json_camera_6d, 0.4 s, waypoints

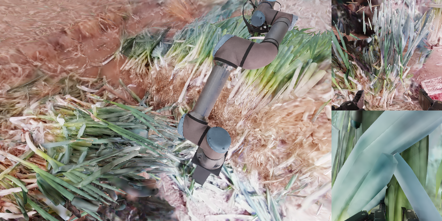R 638 -531 1244, 18 35 92, 90 31 -30, 24. L -553 507 253, -44 30 85, -52 68 -51, 88. Camera 1361, 0 -60 -80
{"right": {"position": [0.638, -0.531, 1.244], "rotation": [0.390, -0.884, 0.258, 0.903, 0.311, -0.297], "gripper": 0.024}, "left": {"position": [-0.553, 0.507, 0.253], "rotation": [0.729, 0.669, 0.146, -0.523, 0.682, -0.511], "gripper": 0.088}}

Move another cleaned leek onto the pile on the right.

{"right": {"position": [0.641, -0.530, 1.246], "rotation": [0.391, -0.882, 0.261, 0.903, 0.312, -0.297], "gripper": 0.000}, "left": {"position": [-0.553, 0.507, 0.253], "rotation": [0.729, 0.669, 0.146, -0.523, 0.682, -0.511], "gripper": 0.088}}
